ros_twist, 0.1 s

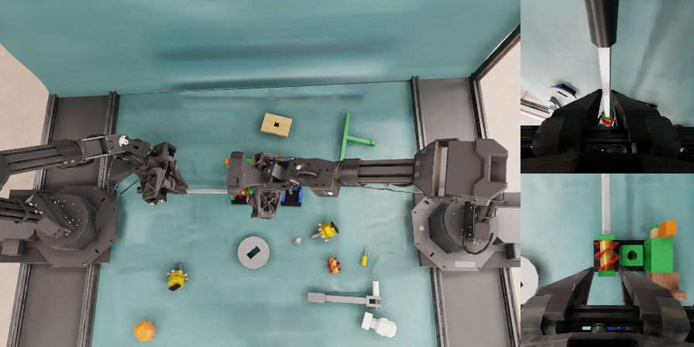R 81 37 60, 2 49 -87, 100 -4 0, 31. L 87 205 60, -26 -51 -82, 96 -3 -29, 11. Camera -159 -6 1039, 28 2 -96, 1 -100 -1

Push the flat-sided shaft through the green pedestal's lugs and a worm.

right_twist: {linear: {x: -0.001, y: -0.006, z: -0.002}, angular: {x: 0.00, y: 0.00, z: 0.00}}
right_gripper: {position: 0.030}
left_twist: {linear: {x: 0.000, y: 0.000, z: 0.000}, angular: {x: 0.00, y: 0.00, z: 0.00}}
left_gripper: {position: 0.000}
